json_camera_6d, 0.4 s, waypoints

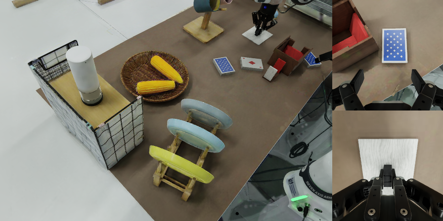R 481 -412 1190, -3 57 82, -67 -62 41, 17. L 704 -225 1024, -22 10 97, 96 -14 24, 88. Camera 732, 7 -57 -82
{"right": {"position": [0.481, -0.412, 1.190], "rotation": [-0.739, 0.540, -0.403, -0.673, -0.616, 0.409], "gripper": 0.017}, "left": {"position": [0.704, -0.225, 1.024], "rotation": [-0.161, -0.985, 0.067, 0.961, -0.141, 0.237], "gripper": 0.088}}

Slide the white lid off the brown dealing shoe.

{"right": {"position": [0.470, -0.409, 1.189], "rotation": [-0.739, 0.531, -0.415, -0.672, -0.631, 0.389], "gripper": 0.000}, "left": {"position": [0.718, -0.228, 1.037], "rotation": [-0.180, -0.982, 0.053, 0.967, -0.167, 0.192], "gripper": 0.088}}
